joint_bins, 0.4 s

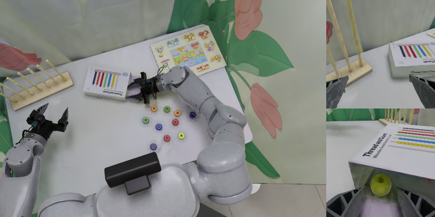R joints -62 -64 43 -52 22 -15 55, 434 -20 25, 18 90 -40, 98 -19 0, 36. L joints 119 -38 -95 -110 -40 13 -18, 415 257 147, 77 -45 -46, -50 -87 0, 78. Camera 25 -47 1195, 24 -8 -97, -31 -95 0

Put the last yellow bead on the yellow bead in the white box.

95 178 143 76 145 128 131 136 128 128 128 128 128 128 128 255
